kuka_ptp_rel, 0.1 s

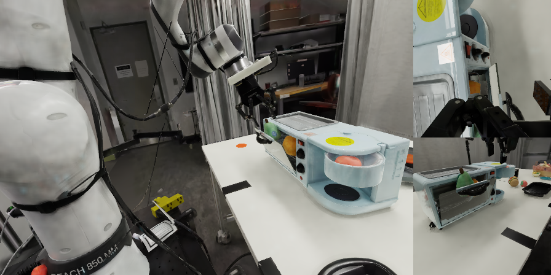R joints 11 8 11 -123 -35 124 -15, 539 115 256, 13 -43 -89, -84 43 -33, 59. Camera 98 -332 433, 40 86 -32, 87 -47 -17

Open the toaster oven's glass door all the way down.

PTP_REL {A1 -0.04, A2 0.41, A3 -0.05, A4 -0.07, A5 -0.91, A6 0.56, A7 0.05}
GRIP(58.5)
